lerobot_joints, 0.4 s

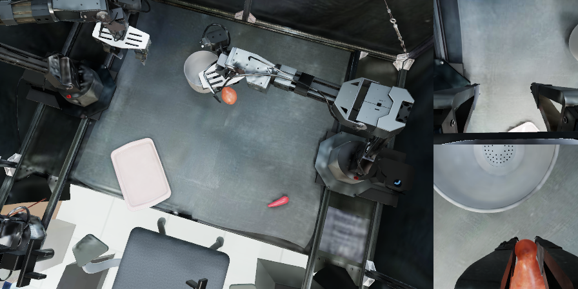R joints -10 17 -6 -7 68 47, 109 -4 142, 13 17 -98, 60 -80 -6, 10. L joints 29 -27 37 0 78 -64, 95 280 168, 1 -4 -100, 2 -100 4, 66. Camera -234 -83 960, 18 5 -98, 28 -96 0
{"right_j1.pos": -9.5, "right_j2.pos": 16.9, "right_j3.pos": -6.2, "right_j4.pos": -7.4, "right_j5.pos": 67.5, "right_j6.pos": 46.6, "right_grip.pos": 16, "left_j1.pos": 29.2, "left_j2.pos": -27.2, "left_j3.pos": 36.6, "left_j4.pos": -0.4, "left_j5.pos": 77.7, "left_j6.pos": -63.8, "left_grip.pos": 100}

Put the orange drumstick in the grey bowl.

{"right_j1.pos": -11.0, "right_j2.pos": 29.8, "right_j3.pos": -29.5, "right_j4.pos": -16.3, "right_j5.pos": 66.1, "right_j6.pos": 38.3, "right_grip.pos": 0, "left_j1.pos": 29.2, "left_j2.pos": -27.2, "left_j3.pos": 36.6, "left_j4.pos": -0.4, "left_j5.pos": 77.7, "left_j6.pos": -63.8, "left_grip.pos": 100}
